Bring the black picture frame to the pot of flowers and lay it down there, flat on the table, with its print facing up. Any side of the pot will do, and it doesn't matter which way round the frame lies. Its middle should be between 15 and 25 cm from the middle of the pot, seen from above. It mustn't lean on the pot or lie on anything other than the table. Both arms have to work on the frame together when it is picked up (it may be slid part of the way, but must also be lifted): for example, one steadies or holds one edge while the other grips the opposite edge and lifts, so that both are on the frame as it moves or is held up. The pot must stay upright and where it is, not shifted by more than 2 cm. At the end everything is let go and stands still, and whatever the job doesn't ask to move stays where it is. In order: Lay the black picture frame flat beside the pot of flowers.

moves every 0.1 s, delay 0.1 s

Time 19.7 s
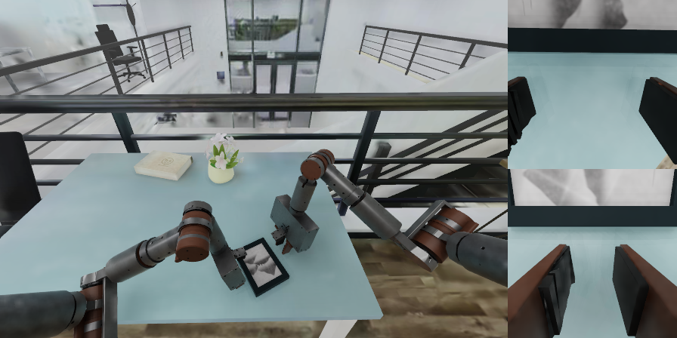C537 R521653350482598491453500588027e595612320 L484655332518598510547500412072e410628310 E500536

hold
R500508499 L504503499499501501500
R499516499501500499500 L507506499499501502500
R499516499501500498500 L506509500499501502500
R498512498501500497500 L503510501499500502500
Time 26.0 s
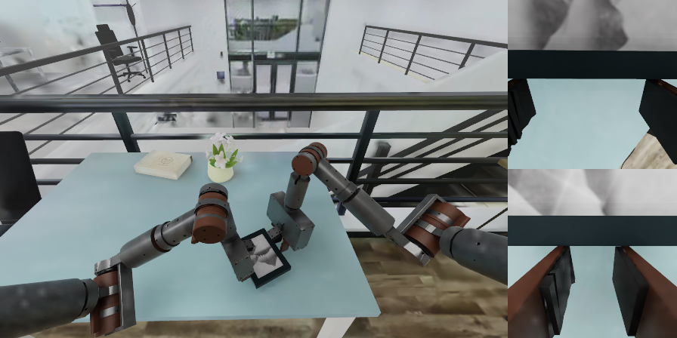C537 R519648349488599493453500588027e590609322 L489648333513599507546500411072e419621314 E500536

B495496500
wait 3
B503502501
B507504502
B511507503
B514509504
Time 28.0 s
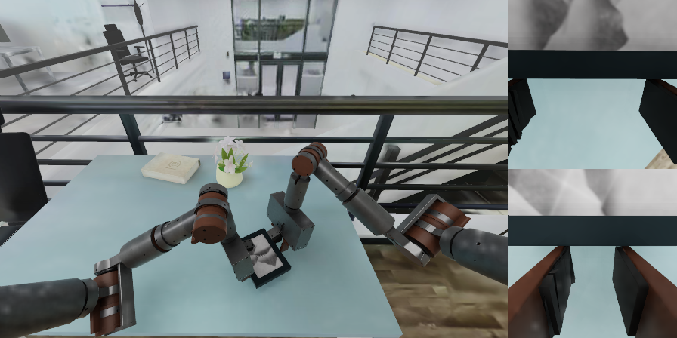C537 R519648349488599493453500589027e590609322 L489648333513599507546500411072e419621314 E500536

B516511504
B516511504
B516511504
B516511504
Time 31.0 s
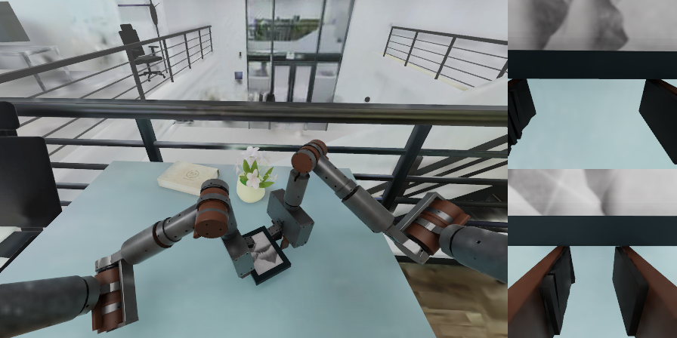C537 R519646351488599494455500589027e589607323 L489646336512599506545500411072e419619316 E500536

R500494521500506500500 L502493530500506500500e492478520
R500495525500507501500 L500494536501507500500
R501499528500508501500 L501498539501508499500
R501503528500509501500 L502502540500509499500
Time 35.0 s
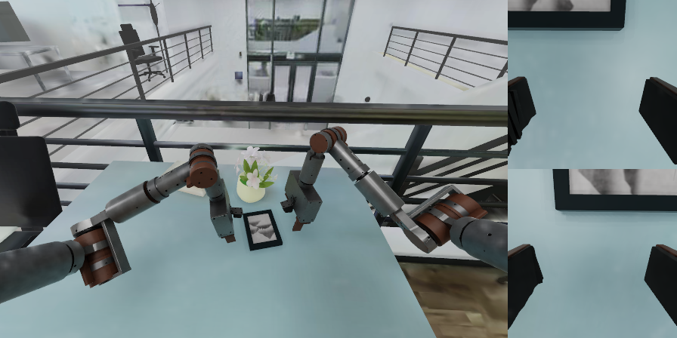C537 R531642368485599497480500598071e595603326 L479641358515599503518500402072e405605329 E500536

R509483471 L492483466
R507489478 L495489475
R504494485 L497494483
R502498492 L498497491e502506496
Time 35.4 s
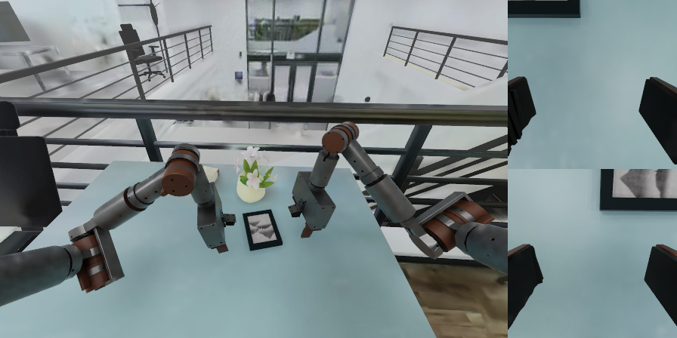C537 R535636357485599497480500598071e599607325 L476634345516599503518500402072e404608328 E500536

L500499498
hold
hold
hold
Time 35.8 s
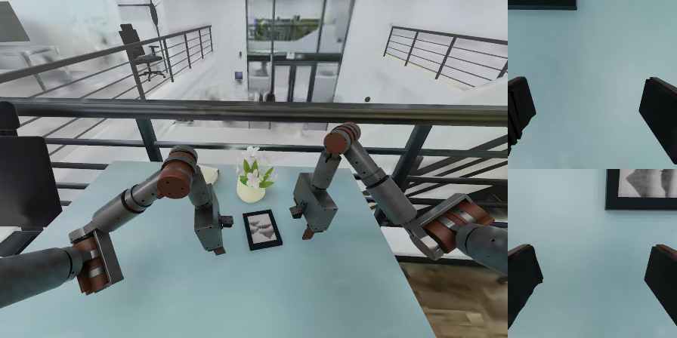C537 R535636356485599497480500598071e600607324 L475634345515599503519501402072e404608327 E500536

hold
hold
hold
hold
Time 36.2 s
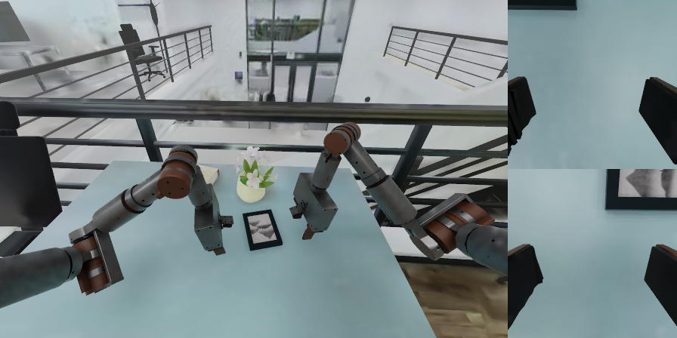C537 R535636356485599497480500598071e600607324 L475634345515599503519501402072e404608327 E500536

hold
hold
hold
hold
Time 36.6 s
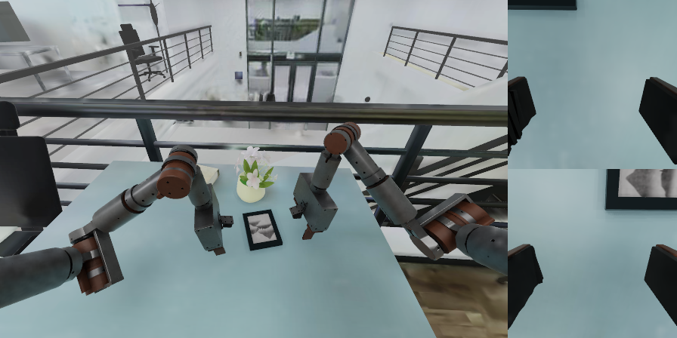C537 R535636356485599497480500598071e600607324 L475634345515599503519501402072e404608327 E500536

hold
hold
hold
hold
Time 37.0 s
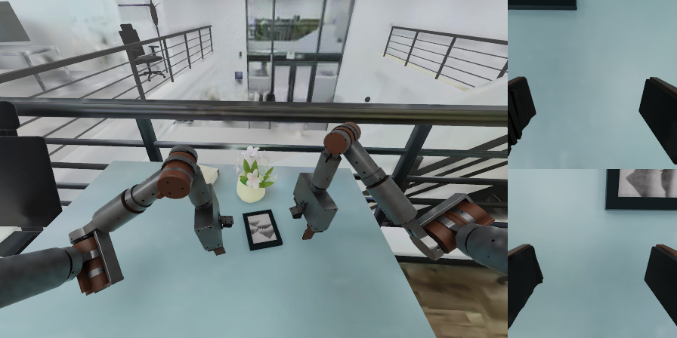C537 R535636356485599497480500598071e600607324 L475634345515599503519501402072e404608327 E500536

done
